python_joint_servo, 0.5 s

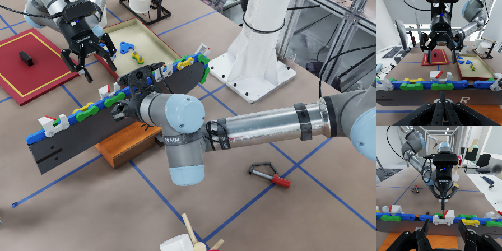R joints 51 -46 62 -1 139 11, 584 -67 245, 0 82 -57, 100 1 1, 72. L joints -47 -141 -52 -183 -134 -11, 585 17 199, 0 -82 -57, -100 0 0, 0. Camera 936 621 904, -47 -46 -75, -75 66 7
right.servo_j([0.893, -0.801, 1.082, -0.015, 2.434, 0.189])
right.gripper.move(0.072)
left.servo_j([-0.822, -2.464, -0.904, -3.191, -2.346, -0.183])
left.gripper.move(0.000)

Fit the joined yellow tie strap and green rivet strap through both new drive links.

right.servo_j([0.896, -0.802, 1.095, -0.028, 2.437, 0.190])
right.gripper.move(0.088)
left.servo_j([-0.821, -2.464, -0.903, -3.192, -2.346, -0.183])
